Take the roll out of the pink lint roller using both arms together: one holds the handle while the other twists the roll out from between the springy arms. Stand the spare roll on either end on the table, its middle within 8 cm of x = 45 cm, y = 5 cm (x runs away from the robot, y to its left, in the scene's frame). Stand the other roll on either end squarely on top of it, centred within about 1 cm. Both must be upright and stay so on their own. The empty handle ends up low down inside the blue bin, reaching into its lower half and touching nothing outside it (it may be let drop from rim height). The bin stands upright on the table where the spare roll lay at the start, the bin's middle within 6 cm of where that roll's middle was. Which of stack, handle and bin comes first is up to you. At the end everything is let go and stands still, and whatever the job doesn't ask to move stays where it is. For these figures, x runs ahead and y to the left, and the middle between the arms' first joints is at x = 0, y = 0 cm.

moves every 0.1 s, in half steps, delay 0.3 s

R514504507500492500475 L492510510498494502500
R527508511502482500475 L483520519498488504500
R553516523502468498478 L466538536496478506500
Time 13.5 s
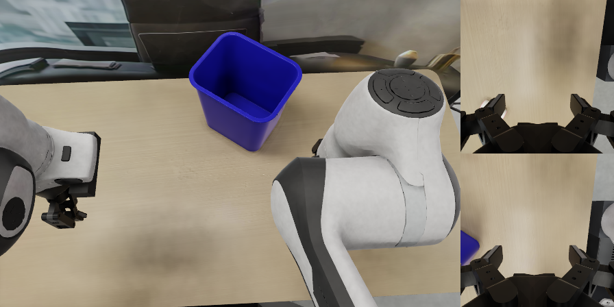C568 R542647287501600496506496400085e547558172 L431641286498600502504502400085e436559166

R575524530502458498487 L453554550494472508500
R586532532502450498500 L445564559489468511500
R590536535500448498500 L443568565489466511500
R590536535500446498500 L442568569487464511500
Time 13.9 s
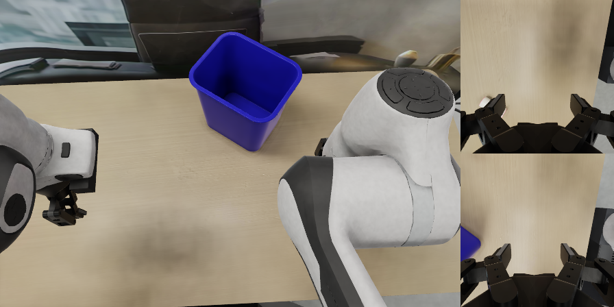C568 R545647289502600498515498401062e548558173 L429643288498600502510502401085e437558169

R588536536500446496500 L444568571487464511500
R588532538500444496500 L444568571487464511500
R590530541500444496500 L444568571489464511500
R590530541500444496500 L444568571489464511500
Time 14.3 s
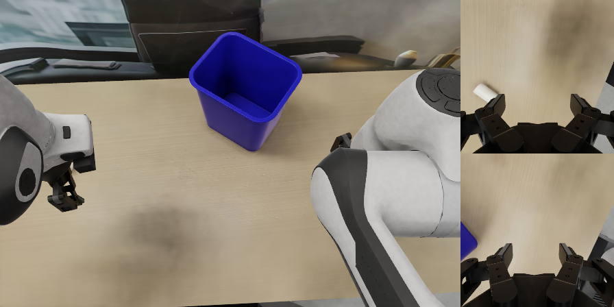C568 R558651294502600501540500408060e550556177 L421651295493600498527500404085e438553183

R590530543500444496500 L444568571489464511500
R588532542500444496500 L444568573489464511500
R588532542500444496500 L444570573489464511500
R586532544500444494500 L444570573489464511500
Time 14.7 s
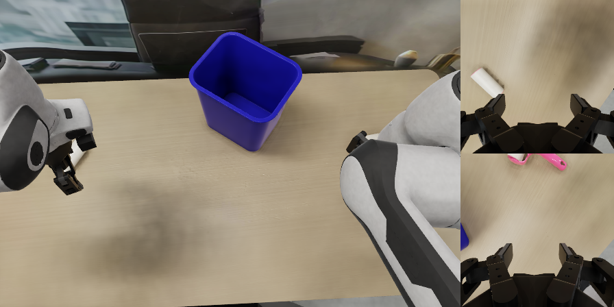C568 R571654299503600505563502422060e553554183 L413660304490599492543497410085e436551200

R586532544500444494500 L444572573491464512500
R586532544498444494500 L444572575491464512500
R588532544498444494500 L444572573491464512500
R588534544498444494500 L444572573491464512500
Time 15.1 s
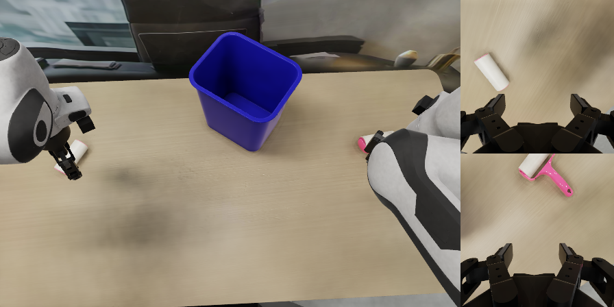C568 R583658304502600508581503442060e555553191 L405669312487598486559496419085e432552216

R588534546500444496500 L442572571489464511500
R586534546500446498500 L440570571489464511500
R586534548500446498500 L439570567487462511500
R582532546500448496500 L441566563488464509500
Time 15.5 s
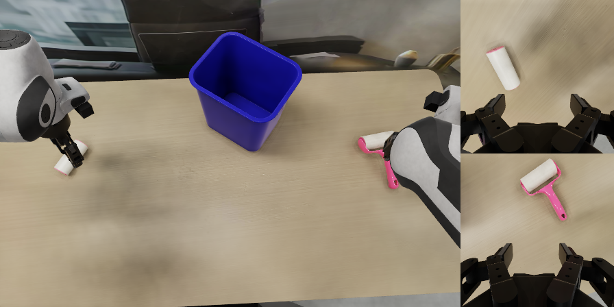C568 R596661309502599510594501467060e558552200 L398678321485597481572497431085e428556232

R578532544500452496500 L445562559488468509500
R562528537498462496500 L456550548490474509500
R549524530498470496500 L466538538490480507500
R531518524498480496500 L479522523492486506500
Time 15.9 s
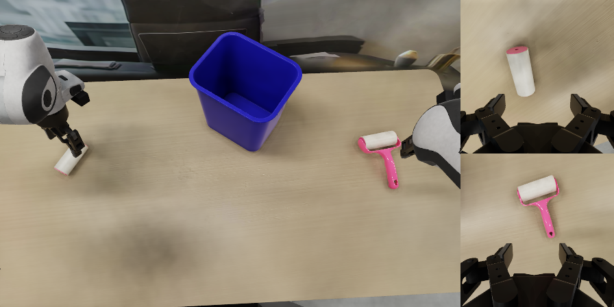C568 R608664314499599513600502492060e559552211 L390687330485596475583499445085e423563246

R517514517498488498500 L487512513494492504500
R509510510498494500500 L494504506494494504500
R506508506 L496502500494496502500
R504508504 L498500500494496502500
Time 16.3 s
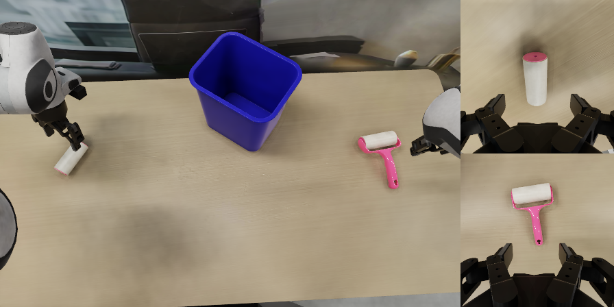C568 R614667317499599513600500506060e558552219 L385692335485595472588500452085e421569254

R502508504 L498502498494496502500
R502508504 L498504498496498502500
R502508504 L498504498
R502508504 L498506498
